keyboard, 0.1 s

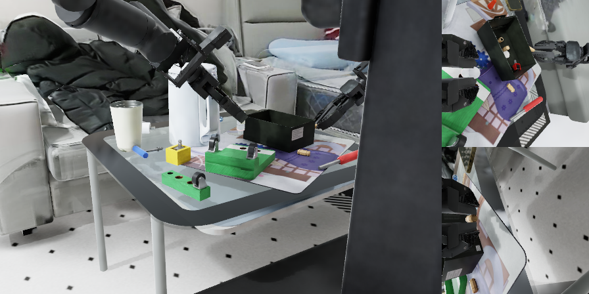R 301 348 1209, -70 71 -2, 3 0 -100, 13. L 49 270 1025, 68 67 30, 29 13 -95, 15. Camera 387, 0 33 94, 100 0 0

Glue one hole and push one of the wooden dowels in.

R> r2 w1 k3 e2 x13 L> a5 r1 s4 i2 j1 x15
